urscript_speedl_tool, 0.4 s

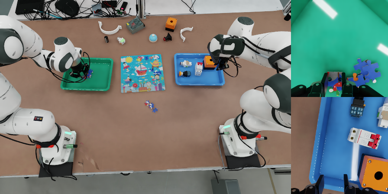R 433 924 622, 0 100 0, -18 0 98, 36. L -450 1059 640, 0 100 0, 80 0 61, 26. Camera 1076, -1 91 41, 100 1 0

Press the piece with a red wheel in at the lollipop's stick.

speedl(in_tool([0.000, 0.000, 0.000, 0.00, 0.00, 0.00]), a=5) # right
rq_move(152) # right
speedl(in_tool([-0.048, 0.042, -0.043, 0.02, 0.00, 0.62]), a=5) # left
rq_move(212) # left
